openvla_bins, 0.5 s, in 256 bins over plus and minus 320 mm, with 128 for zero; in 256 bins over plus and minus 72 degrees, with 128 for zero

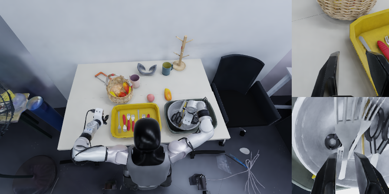R 292 130 1067, 11 46 88, -91 -32 28, 19. L -272 120 1061, 22 -34 91, 97 20 -15, 32. Camera 1071, 0 -55 -83

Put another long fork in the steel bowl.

128 133 135 129 128 128 0 128 128 128 128 128 128 99
